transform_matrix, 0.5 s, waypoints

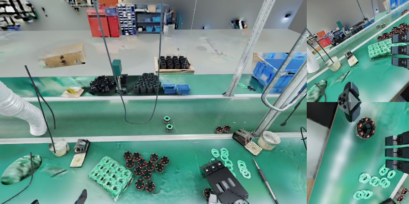R 281 -273 43, -8 -21 -97, -94 35 0, 97, tips -110 -48 142, -145 -155 136, -122 -178 135, -95 -196 128. L 218 409 141, 89 29 -35, 30 -95 -3, 114, tips -111 41 144, -161 174 130, -136 197 130, -109 215 122. Base. Camera 41 2 816, 75 0 -66, 0 -100 0
right matrix: -0.345 -0.936 -0.076 0.281 -0.911 0.353 -0.212 -0.273 0.225 -0.004 -0.974 0.043; gripper: 0.097; thumb: -0.110 -0.048 0.142; index: -0.145 -0.155 0.136; middle: -0.122 -0.178 0.135; ring: -0.095 -0.196 0.128
left matrix: 0.346 0.303 0.888 0.218 0.082 -0.953 0.293 0.409 0.935 -0.029 -0.355 0.141; gripper: 0.114; thumb: -0.111 0.041 0.144; index: -0.161 0.174 0.130; middle: -0.136 0.197 0.130; ring: -0.109 0.215 0.122
base: 0.000 0.000 0.000

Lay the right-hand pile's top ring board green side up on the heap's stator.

right matrix: -0.344 -0.936 -0.075 0.280 -0.911 0.352 -0.215 -0.274 0.228 -0.005 -0.974 0.073; gripper: 0.096; thumb: -0.110 -0.048 0.141; index: -0.144 -0.154 0.136; ring: -0.095 -0.195 0.128
left matrix: 0.347 0.303 0.888 0.219 0.082 -0.953 0.293 0.409 0.934 -0.029 -0.355 0.141; thumb: -0.112 0.041 0.144; middle: -0.135 0.196 0.130
